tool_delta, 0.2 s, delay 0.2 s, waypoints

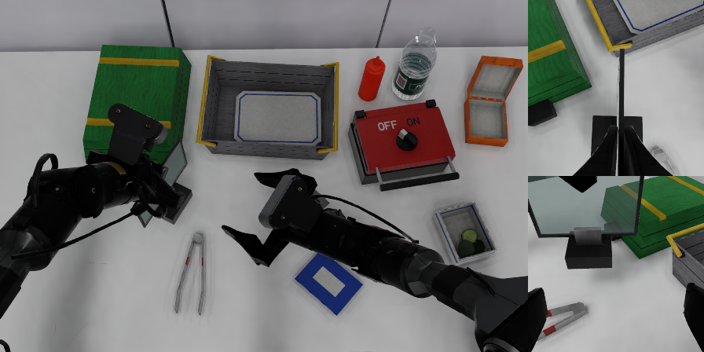R -24 787 322, -80 38 47, 50 -1 86, 92. L -155 758 362, 27 82 51, 88 0 -47, 3. Camera 924, 0 90 43, 100 0 0

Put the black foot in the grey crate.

R500499500500499500501 L517517499504501497497
